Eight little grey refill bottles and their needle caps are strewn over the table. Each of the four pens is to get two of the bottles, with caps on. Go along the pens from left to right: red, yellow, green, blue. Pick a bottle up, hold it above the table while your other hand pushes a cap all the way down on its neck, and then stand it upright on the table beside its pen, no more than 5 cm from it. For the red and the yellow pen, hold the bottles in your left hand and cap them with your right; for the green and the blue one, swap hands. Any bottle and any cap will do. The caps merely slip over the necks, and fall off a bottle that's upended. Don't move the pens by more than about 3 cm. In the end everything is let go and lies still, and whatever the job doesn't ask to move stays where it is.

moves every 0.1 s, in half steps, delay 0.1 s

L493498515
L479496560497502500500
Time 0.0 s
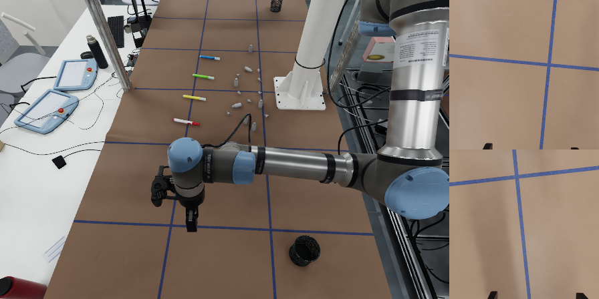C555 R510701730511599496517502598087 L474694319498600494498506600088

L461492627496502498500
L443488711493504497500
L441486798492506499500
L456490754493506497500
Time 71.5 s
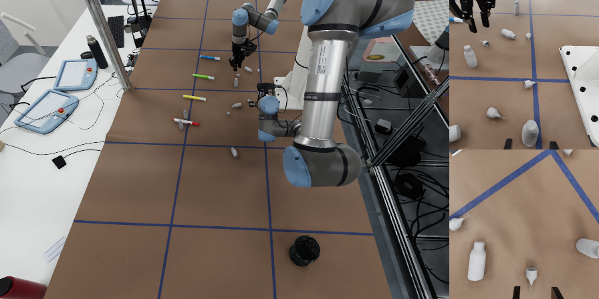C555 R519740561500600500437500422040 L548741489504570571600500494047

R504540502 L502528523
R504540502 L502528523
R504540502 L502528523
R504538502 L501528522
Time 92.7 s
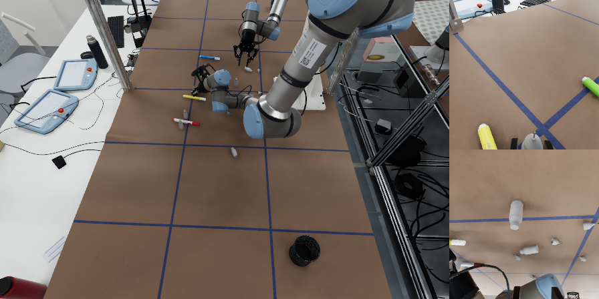C555 R525716536482560422598504480040 L456749523448570548568500573034

R527520530525498497500 L500482500
R525520529523498498500 L499478498
R524520530523498498500 L498474497
R524520530522498496500 L498472497
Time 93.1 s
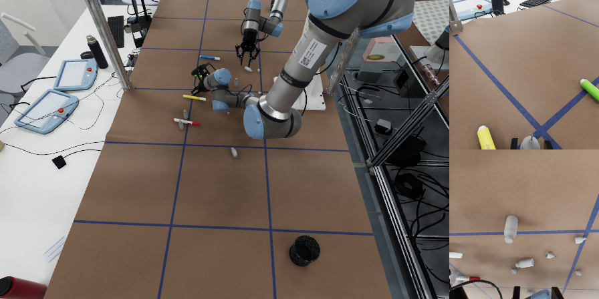C555 R528719539484568428598504482040 L456747523448570549568500573034

R524522530522498496500 L498472497
R525522531524498495500 L498472497
R527522530524498495500 L498472497500500500513
R527520530524498495500 L498470497500500500513
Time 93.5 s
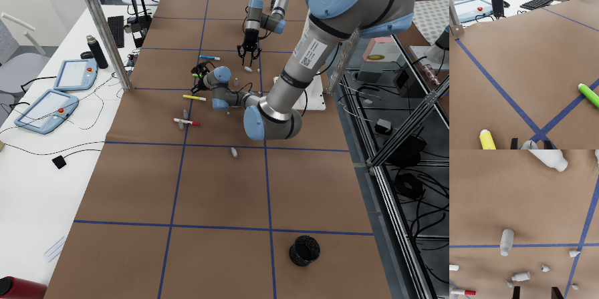C555 R530721543485574435598505483040 L456744523448570549568500573034

R527520530524498495500 L498470497500500500513
R527520530525498497500 L498470497500500500513
R525520531523498498500 L498470497
R525520531523498498500 L498472497
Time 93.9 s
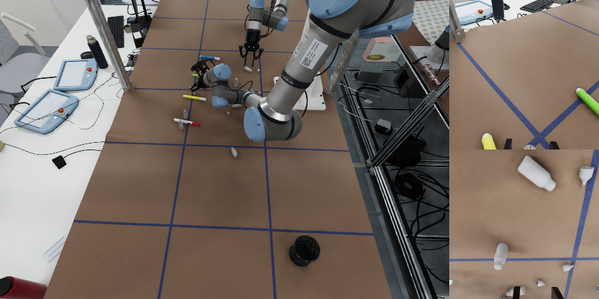C555 R534724546487581442599505484040 L456741523448570549568500573047

R525520531522498496500 L501472492496500498500
R525520531524498495500 L506472484493500497500
R525520531524498495500 L510476476489500495500
R525520531524498495500 L513478471486500495500
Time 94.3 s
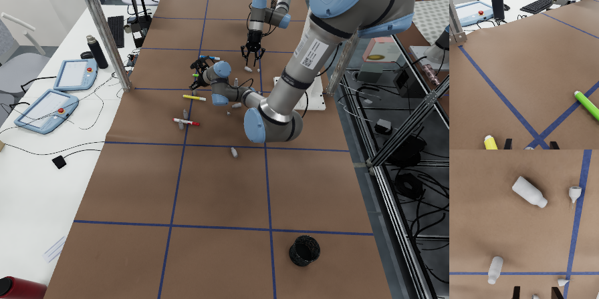C555 R537726550488586450599505485040 L456738522449571548568500573047

R524520530524498495500 L514482465485502496500
R524520530524498495500 L518486463484502494500
R524520530524496495500 L516488461484502494500
R524518530522496496500 L518490460484502494500
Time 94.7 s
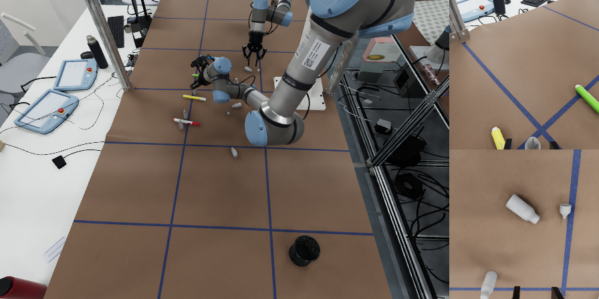C555 R539729553491591459599504487040 L458736519451575544569503572047

R524518530522496496500 L518492460485502493500
R525518529522498496500 L518492460485502493500
R525518529522498496500 L518492460485502493500
R525518529524498495500 L518494460485502493500
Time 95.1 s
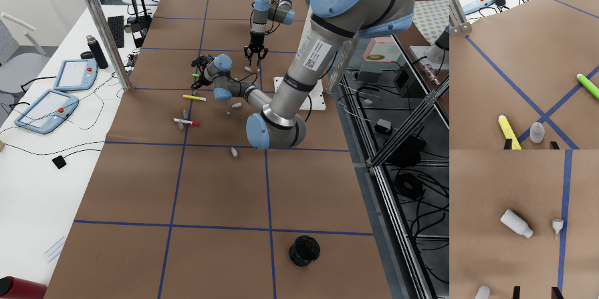C555 R542731557493594468599504489040 L460735514453579539570506572047

R524518530524498495500 L518494460484502494500
R524518530524496495500 L518494460485502493500
R519514523518498497500 L514494468488502497500
R518512522516498498500 L513496471489502495500
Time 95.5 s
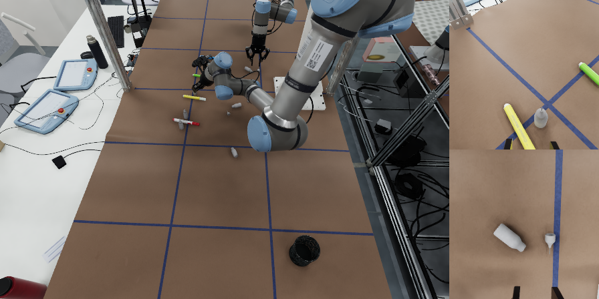C555 R545733560495597477599503490040 L463734510455583535570509570047

R517512520515498497500 L512496472490502497500
R516510518513498498500 L511496475490500497500
R514510517515498497500 L511496475490500497500
R514510517513498498500 L510496476492500496500
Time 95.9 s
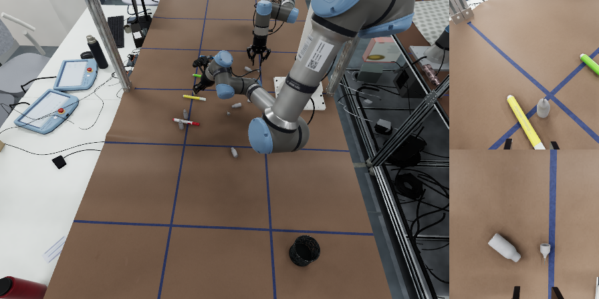C555 R547735563496599483600502491040 L464734507457585531571510570047

R513510515513498498500 L510496476492502496500
R513510515510498497500 L509496479492502496500
R512508513510498497500 L508498480493502497500
R511508512510498497500 L506498481493500497500
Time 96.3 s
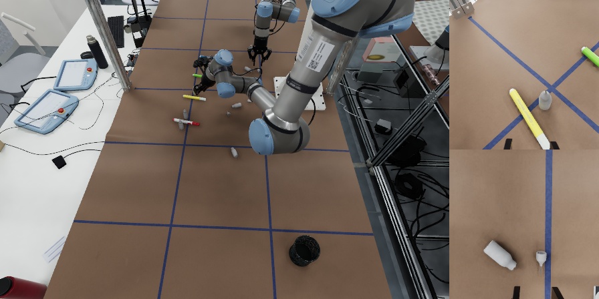C555 R549736565497599489600502492040 L466734504459586529572512569047

R508506511509498499500 L507498483493500497500
R508506511508500497500 L506498484493500497500
R507504510506500498500 L506498484
R507504510506500498500 L505498486
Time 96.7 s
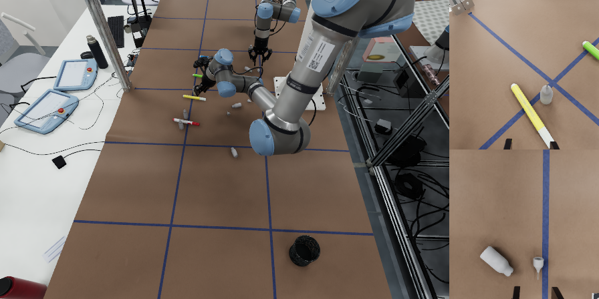C555 R550737566498600493600501492040 L467734503460588526572513568047

R507504507 L503496488
R506504505 L503496490497500500500
R506502505504500499500 L503498490
R506502505 L503498490496502498500
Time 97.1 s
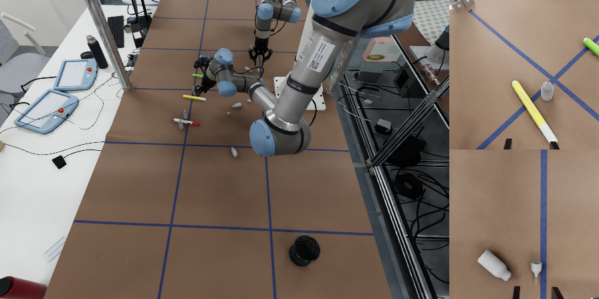C555 R551738567499600495600501492040 L467733501460588525572513568047

R505502506504500499500 L503498490
R504502505504498499500 L503498490
R504504505506498498500 L502498489
R505504504 L502498489496500498500
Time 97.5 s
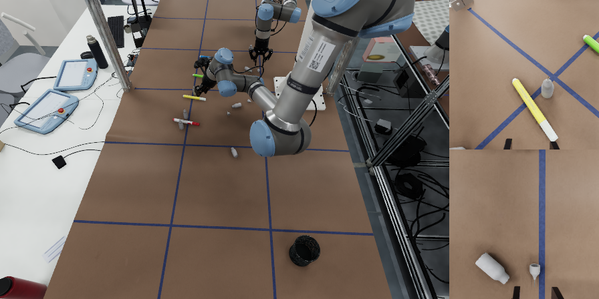C555 R551738568499600497600501493040 L468733501461589524573514567047

R506504505 L502498489
R507504507506500498500 L502498489
R506506508 L503498490
R505504506 L501498492
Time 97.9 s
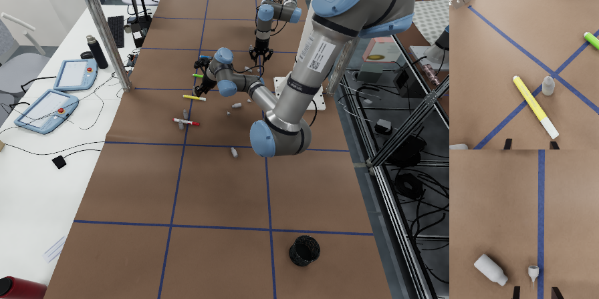C555 R552739568500600498600500493040 L468733500462589523573514567047

R502502503 L503498493
L501498494
L500498497
hold
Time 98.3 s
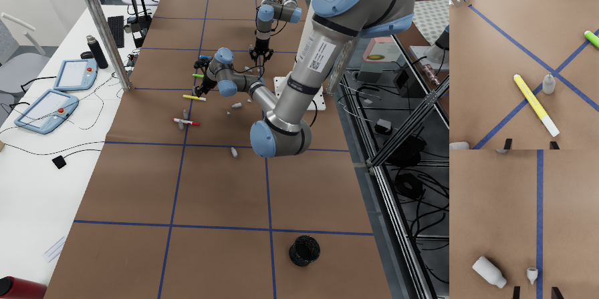C555 R552739569500600500600500493040 L468733499462589523573514567047

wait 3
L501502492496502498500
L505512479489502495500
L513524456480506492500
L522540428469508488500
L534552397456512483500
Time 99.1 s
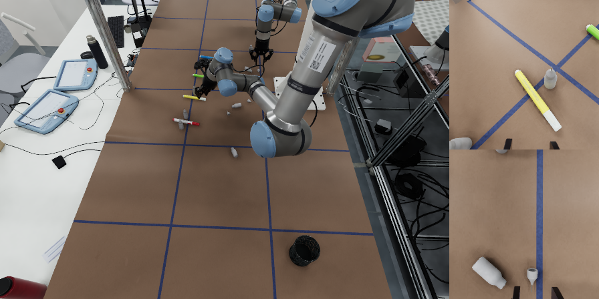C555 R552739569500600500600500493040 L469734496463591520574516566047

L546560368445514475500
L562564342436516470500
L575560320430516461500
L588550304428518455500
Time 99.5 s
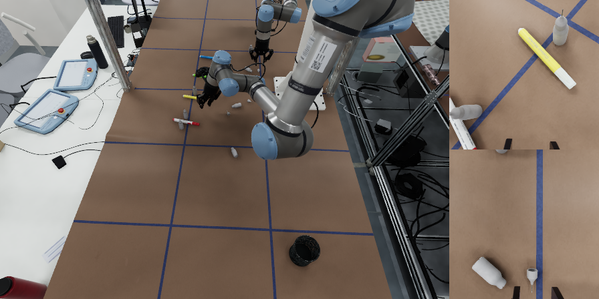C555 R552739569500600500600500493040 L474741482472596501579522558047

L600538293427518449500
L609522289429516445500
L616504291434514442500
L617488300438510441500
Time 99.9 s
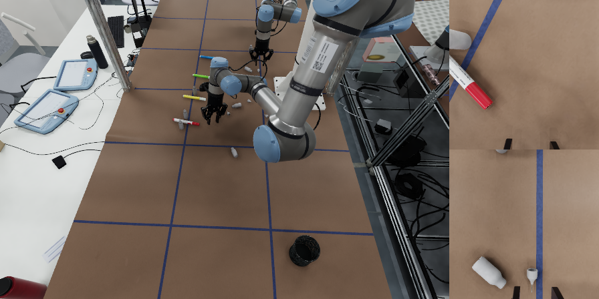C555 R552739569500600500600500493040 L485747457491596473587521545047

L614476317445508444500
L610466337451506446500
L598462363459502453500
L581464390468502462500
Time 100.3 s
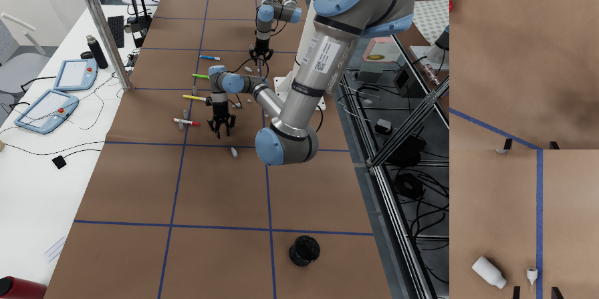C555 R552739569500600500600500493040 L499745435511586450592510537047

L560470422476500470500
L538480450486500481500
L522488472492500489500
L511494487496500495500
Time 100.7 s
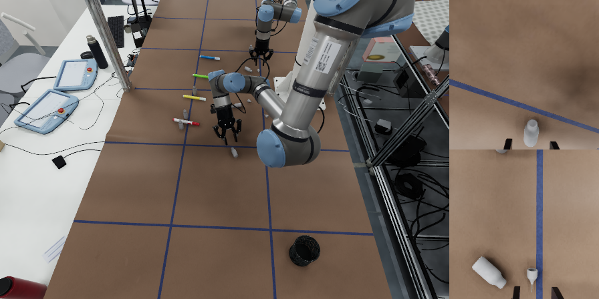C555 R552739569500600500600500493040 L507741424522578441593501536047

L505498494
hold
hold
hold
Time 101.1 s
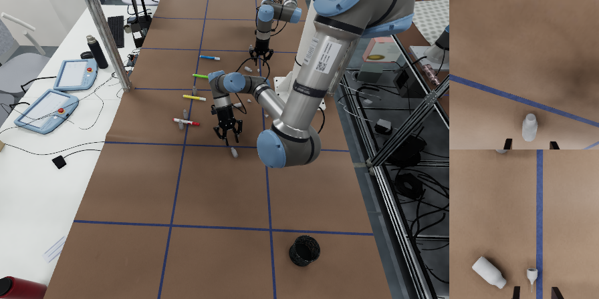C555 R552739569500600500600500493040 L508741422523577440593500536047

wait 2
R500510500 L502508496
R500518500 L504514492
R500528500 L507520485
R498532501 L507526483
R498536501 L508528480
R498536501 L508528477
